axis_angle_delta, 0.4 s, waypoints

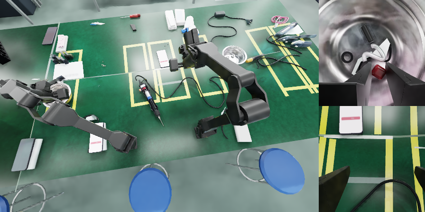R 375 -158 134, 50 1 -87, 2 -100 0, 86. L 331 612 41, 34 4 -94, 10 -100 -1, 14. Camera -39 39 659, 34 -4 -94, -15 -99 -1

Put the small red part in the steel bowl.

right position: 0.0 0.0 0.0; rotation: -0.59 0.57 0.57 0.1; gripper: 8.6
left position: 0.2 0.0 -2.2; rotation: -0.36 0.26 -0.89 0.2; gripper: 2.8
